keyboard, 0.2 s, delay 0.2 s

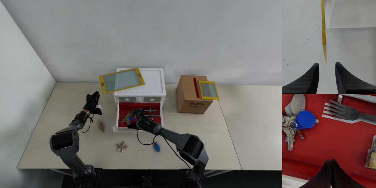R 6 917 391, -8 93 37, 98 0 22, 0. L -276 820 558, 33 1 94, -1 100 -1, 21. Camera 1055, 1 82 57, 100 -2 0

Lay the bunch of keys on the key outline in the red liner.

L> d16 r2 w11
